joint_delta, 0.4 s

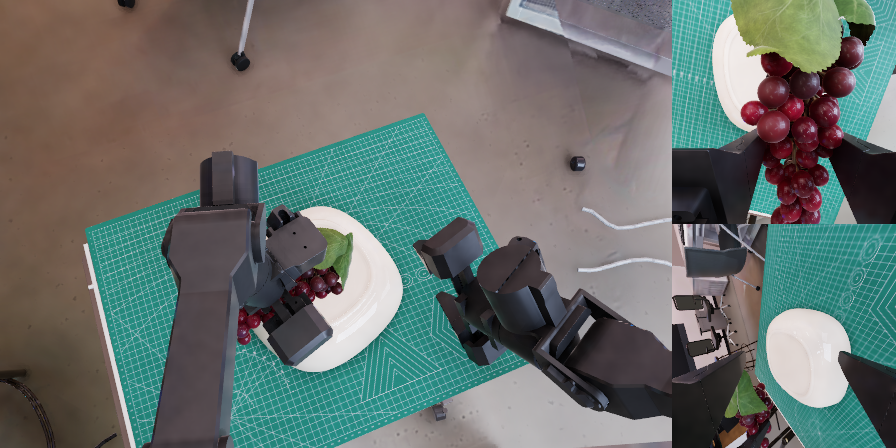R joints 26 89 37 12 7 96, 363 -96 161, 73 21 -65, -62 -19 -76, 84. L joints -18 124 100 -60 10 57, 409 90 154, 5 -21 -98, -97 -26 1, 47. Camera 205 97 813, 37 -15 -92, -37 -93 0

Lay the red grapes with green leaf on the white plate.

R500500500500500500502 L479546551505487443496
